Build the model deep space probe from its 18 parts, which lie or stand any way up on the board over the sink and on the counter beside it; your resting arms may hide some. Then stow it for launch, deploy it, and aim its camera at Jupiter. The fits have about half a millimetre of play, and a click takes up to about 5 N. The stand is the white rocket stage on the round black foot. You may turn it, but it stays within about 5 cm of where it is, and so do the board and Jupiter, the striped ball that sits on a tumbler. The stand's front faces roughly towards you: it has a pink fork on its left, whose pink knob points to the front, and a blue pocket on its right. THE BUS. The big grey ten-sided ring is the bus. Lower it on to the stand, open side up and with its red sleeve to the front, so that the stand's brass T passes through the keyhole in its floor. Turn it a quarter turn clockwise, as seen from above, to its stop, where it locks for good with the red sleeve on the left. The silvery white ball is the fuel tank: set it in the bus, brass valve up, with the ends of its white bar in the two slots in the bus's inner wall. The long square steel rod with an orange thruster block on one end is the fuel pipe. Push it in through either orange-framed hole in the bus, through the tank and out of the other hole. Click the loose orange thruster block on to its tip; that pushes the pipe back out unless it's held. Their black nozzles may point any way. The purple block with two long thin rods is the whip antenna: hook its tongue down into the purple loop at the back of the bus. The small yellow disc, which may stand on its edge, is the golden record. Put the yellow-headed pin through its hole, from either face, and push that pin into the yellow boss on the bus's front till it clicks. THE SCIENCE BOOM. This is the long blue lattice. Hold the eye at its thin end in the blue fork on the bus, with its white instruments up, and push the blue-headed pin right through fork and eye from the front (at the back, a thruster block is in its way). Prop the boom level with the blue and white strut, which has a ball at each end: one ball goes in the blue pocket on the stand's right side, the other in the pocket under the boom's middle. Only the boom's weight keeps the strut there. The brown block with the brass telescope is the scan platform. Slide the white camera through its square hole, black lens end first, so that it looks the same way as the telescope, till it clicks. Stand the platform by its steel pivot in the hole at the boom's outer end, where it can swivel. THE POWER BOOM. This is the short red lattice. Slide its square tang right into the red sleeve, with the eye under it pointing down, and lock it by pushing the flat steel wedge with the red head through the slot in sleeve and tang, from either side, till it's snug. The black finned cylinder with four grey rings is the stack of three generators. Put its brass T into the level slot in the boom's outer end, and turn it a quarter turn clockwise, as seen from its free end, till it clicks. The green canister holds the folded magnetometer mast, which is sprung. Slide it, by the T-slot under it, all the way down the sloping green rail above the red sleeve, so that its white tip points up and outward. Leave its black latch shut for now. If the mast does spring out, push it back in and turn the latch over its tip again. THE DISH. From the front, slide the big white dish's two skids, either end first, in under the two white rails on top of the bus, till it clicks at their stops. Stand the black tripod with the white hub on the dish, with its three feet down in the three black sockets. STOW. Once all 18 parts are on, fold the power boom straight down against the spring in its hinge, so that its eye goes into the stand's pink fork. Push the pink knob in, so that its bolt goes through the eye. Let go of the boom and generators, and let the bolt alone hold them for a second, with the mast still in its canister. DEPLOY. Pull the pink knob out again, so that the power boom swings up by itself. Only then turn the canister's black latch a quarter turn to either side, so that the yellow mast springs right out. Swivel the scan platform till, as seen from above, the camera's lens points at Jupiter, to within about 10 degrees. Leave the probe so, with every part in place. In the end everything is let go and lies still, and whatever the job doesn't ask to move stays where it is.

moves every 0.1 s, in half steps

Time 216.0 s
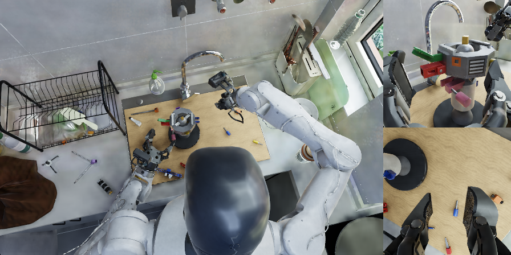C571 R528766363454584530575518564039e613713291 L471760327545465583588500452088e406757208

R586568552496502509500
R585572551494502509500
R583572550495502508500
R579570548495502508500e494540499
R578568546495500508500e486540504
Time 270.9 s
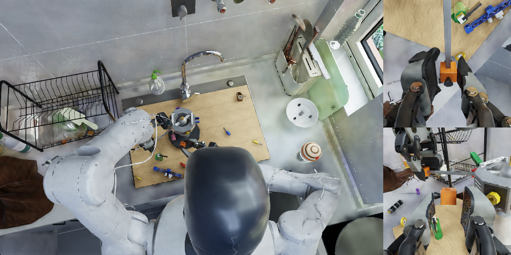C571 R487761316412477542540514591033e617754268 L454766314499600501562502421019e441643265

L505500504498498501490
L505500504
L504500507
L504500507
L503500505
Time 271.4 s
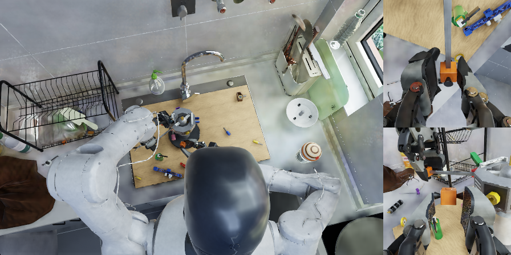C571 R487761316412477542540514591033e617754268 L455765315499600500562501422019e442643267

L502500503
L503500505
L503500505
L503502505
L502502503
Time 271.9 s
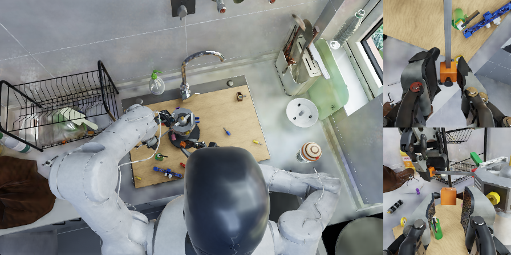C571 R487761316412477542540514591033e617754268 L457765316499600500562501422019e442644267

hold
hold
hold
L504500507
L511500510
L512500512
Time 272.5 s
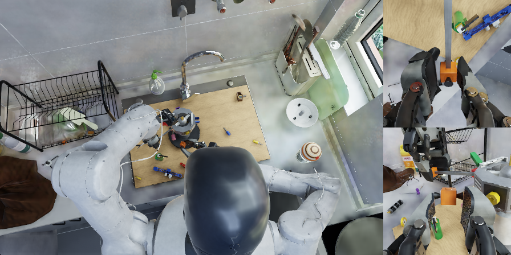C571 R487761316412477542540514591033e617754268 L458766318499600500562501422019e443644268

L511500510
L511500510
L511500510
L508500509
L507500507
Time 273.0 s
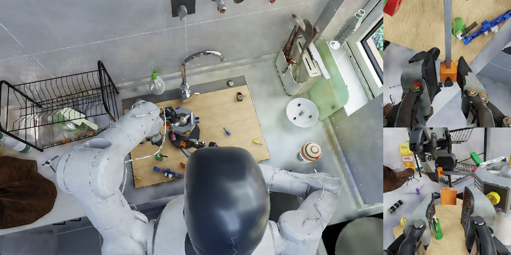C571 R487761316412477542540514591033e617754268 L461766320499600500562501422019e445645270

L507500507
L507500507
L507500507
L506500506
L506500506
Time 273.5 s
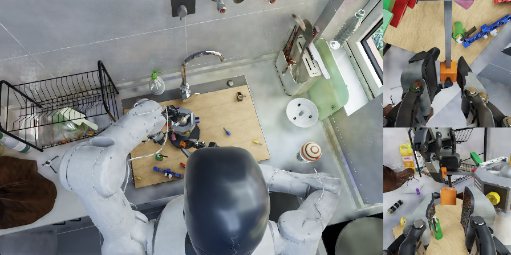C571 R487761316412477542540514591033e617754268 L463766321499600500562501422019e446646271

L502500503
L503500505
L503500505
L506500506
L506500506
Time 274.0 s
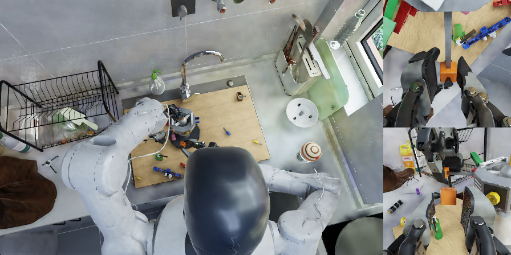C571 R487761316412477542540514591033e617754268 L464766322499600500562501422019e447646272

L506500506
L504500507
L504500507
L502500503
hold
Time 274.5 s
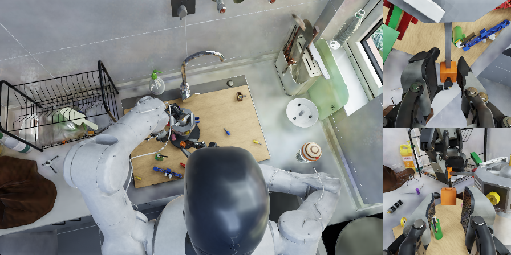C571 R487761316412477542540514591033e617754268 L465766323499600500562501422019e448646273

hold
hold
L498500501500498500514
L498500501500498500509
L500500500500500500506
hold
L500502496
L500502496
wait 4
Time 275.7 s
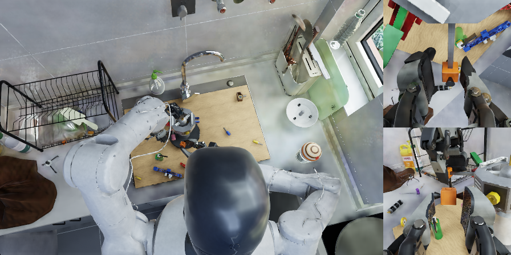C571 R487761316412477542540514591033e617754268 L465765324499600501563502422027e447646272

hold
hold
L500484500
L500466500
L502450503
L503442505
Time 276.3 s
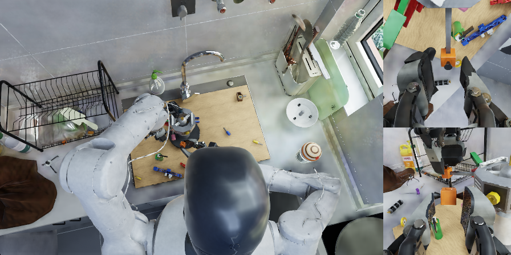C571 R487761316412477542540514591033e617754268 L464759323498600500563501422027e447644269

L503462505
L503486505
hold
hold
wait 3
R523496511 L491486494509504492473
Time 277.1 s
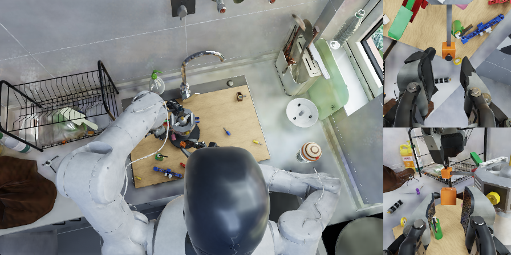C571 R487761316412477541539514591033e618753267 L465755323500600502562502422021e444643265

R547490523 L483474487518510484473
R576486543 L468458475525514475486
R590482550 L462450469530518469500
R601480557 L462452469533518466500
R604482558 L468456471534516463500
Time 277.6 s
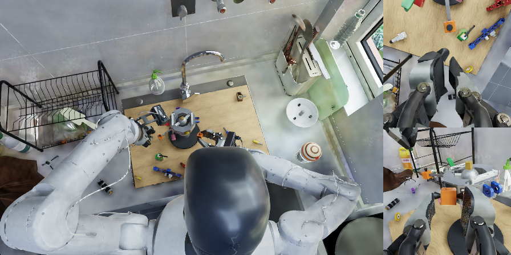C571 R506757325412476541538515591033e628744263 L457745318526593525550509414000e421643243

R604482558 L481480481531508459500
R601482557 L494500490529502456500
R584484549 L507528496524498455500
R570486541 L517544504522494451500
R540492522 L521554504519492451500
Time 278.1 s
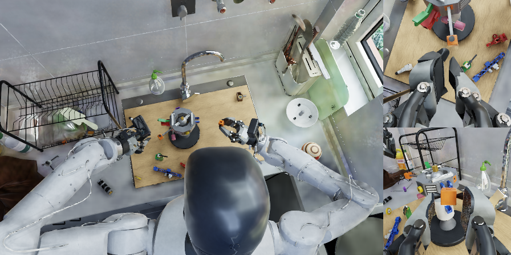C571 R526754336412477541539514591033e634736258 L457749319558566547554512417000e396662231

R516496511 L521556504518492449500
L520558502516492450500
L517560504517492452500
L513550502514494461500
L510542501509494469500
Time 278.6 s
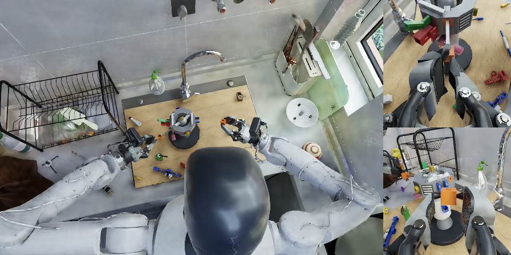C571 R527753337412477542539514591033e635735258 L462761321575530559562502421000e382686236

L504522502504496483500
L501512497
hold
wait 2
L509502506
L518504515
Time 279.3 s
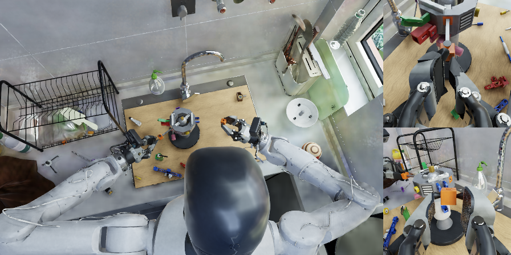C571 R527753337412477542540514591033e635735258 L464764322575526560563500422000e381693237

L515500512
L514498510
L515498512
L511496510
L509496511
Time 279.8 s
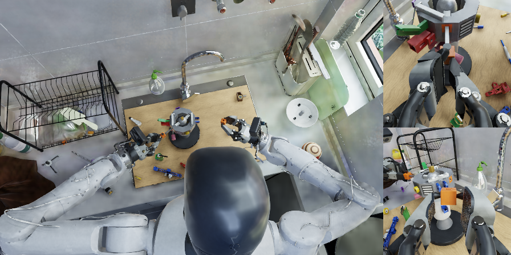C571 R527753337412477542540514591033e635735258 L467764324575526560562500422000e380698237

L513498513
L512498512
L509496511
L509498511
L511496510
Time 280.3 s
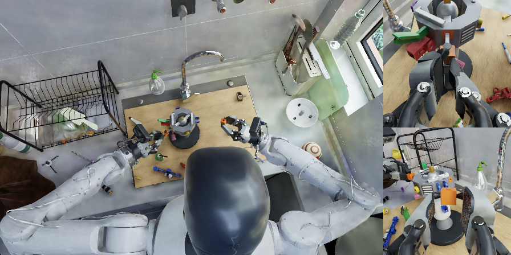C571 R527753337412477542540514591033e635735258 L470764326575526560563499422000e380703238

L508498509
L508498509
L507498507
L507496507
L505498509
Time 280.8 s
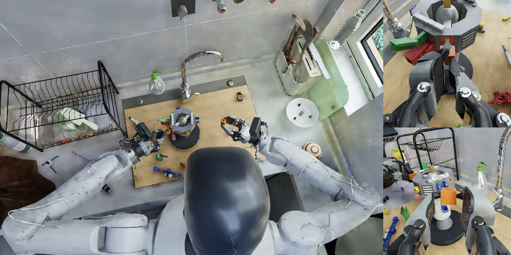C571 R527753337412477542540514591033e635735258 L472764328575526560563499422000e379707238

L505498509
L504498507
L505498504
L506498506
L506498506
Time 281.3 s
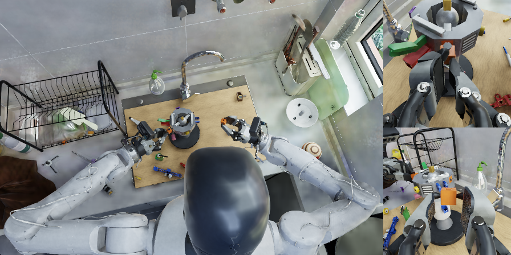C571 R527753337412477542540514591033e635735258 L473764329575526560563499422000e379709239

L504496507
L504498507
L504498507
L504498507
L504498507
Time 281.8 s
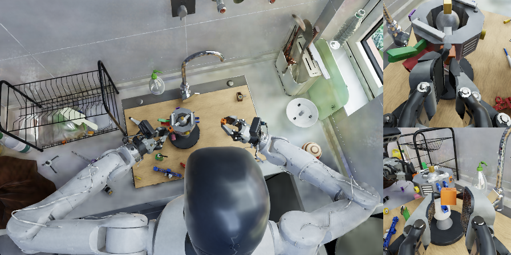C571 R527753337412477542540514591033e635735258 L474764330575526560563499422000e380712239

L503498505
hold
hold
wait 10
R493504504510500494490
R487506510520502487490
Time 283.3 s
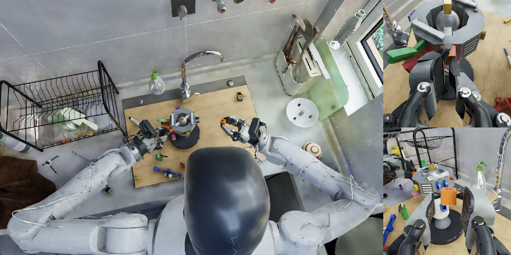C571 R527754337411478541540508591033e634736258 L475764330575526560563499422000e380712239

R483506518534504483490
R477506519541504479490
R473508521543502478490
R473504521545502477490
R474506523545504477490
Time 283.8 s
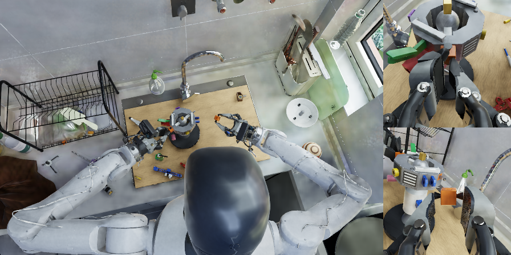C571 R521756343409482536540465585033e630738264 L475764330575526560563499422000e380712239

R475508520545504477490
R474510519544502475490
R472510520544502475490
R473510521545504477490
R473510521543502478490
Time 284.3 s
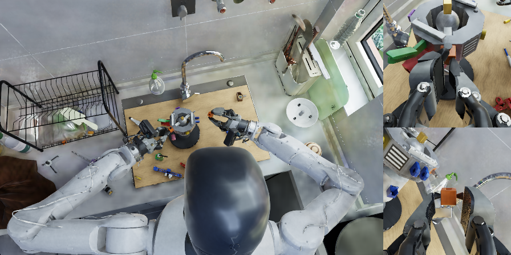C571 R515758348406488533530426560033e626739271 L475764330575526560563499422000e380712239

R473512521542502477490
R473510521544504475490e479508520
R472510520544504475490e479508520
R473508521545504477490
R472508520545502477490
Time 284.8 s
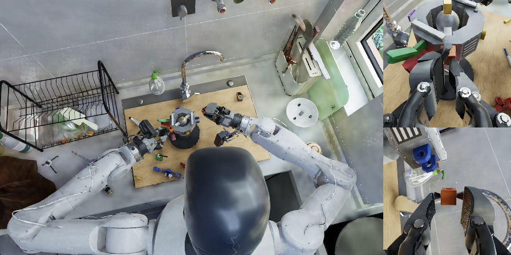C571 R509760354406496533512404524032e621739276 L475764330575526560563499422000e380712239

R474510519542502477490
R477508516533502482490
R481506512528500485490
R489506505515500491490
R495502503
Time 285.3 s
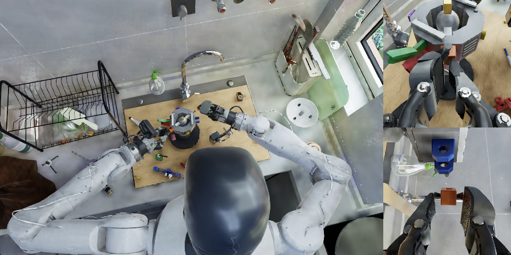C571 R505761357406501534499400500032e618738280 L475764330575526560563499422000e380712239

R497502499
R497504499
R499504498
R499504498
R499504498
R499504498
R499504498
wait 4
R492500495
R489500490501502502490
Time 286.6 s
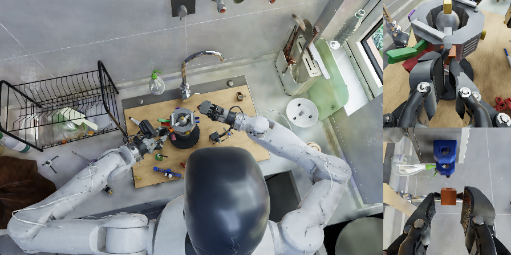C571 R505762357406501534499400500032e618738280 L475764330575526560563499422000e380712239

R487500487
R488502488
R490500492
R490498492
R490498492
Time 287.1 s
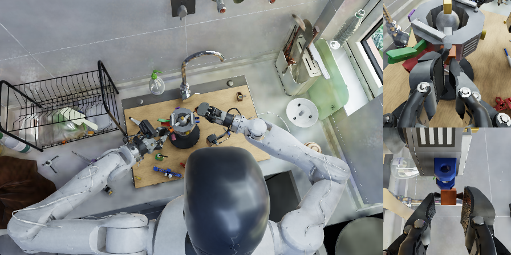C571 R502761355406500535500400499032e618739280 L475764330575526560563499422000e380712239

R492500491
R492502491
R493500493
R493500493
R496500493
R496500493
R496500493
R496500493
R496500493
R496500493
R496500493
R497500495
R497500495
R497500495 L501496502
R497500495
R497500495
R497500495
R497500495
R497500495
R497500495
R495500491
